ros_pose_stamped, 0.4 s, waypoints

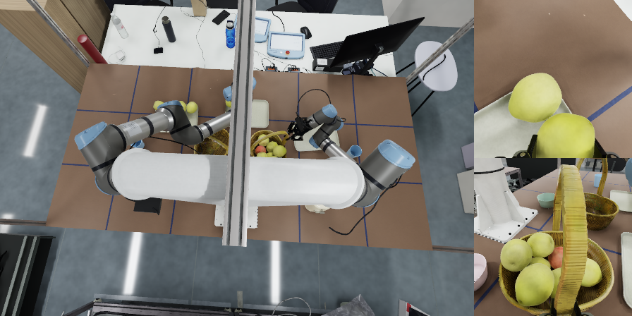R 410 -291 152, -28 65 -71, 92 40 1, 23. L 706 4 64, 19 15 -97, 83 -55 8, 72. Camera -171 -12 1587, 29 2 -96, 5 -100 0
right_pose: {position: {x: 0.4100, y: -0.2913, z: 0.1516}, orientation: {x: -0.506, y: -0.773, z: -0.213, w: 0.318}}
right_gripper: {position: 0.0225}
left_pose: {position: {x: 0.7059, y: 0.0043, z: 0.0645}, orientation: {x: -0.874, y: -0.472, z: -0.118, w: 0.020}}
left_gripper: {position: 0.0718}

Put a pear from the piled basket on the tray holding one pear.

right_pose: {position: {x: 0.4102, y: -0.2912, z: 0.1517}, orientation: {x: -0.506, y: -0.773, z: -0.213, w: 0.318}}
right_gripper: {position: 0.0597}
left_pose: {position: {x: 0.7052, y: 0.0032, z: 0.0590}, orientation: {x: -0.874, y: -0.472, z: -0.118, w: 0.020}}
left_gripper: {position: 0.0318}
